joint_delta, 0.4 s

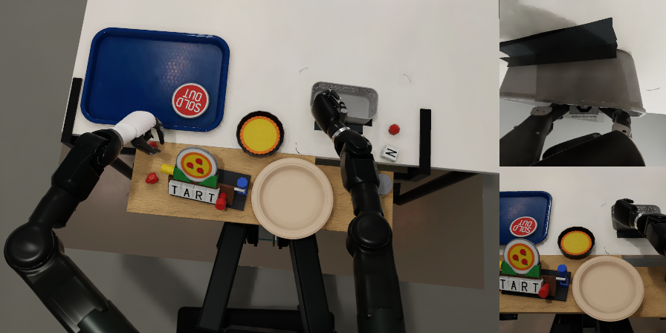R joints -71 -8 82 85 -78 -5 -24, 698 -136 54, 72 -39 -58, 39 91 -13, 32, tips 0 98 183, 1 145 181, -8 100 123, -30 101 120, -51 110 120. L joints -72 64 -80 20 -15 -3 -29, 499 314 136, -27 -48 -83, 96 -8 -27, 20, tips 12 112 183, 12 147 184, 14 106 127, 37 110 123, 59 116 121. Camera 226 54 1233, 22 2 -98, 9 -100 0

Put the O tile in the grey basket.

R501509500509500501496510t500500500i500503500r500500500 L500500500500500500500505t500500500i500499500r500500500
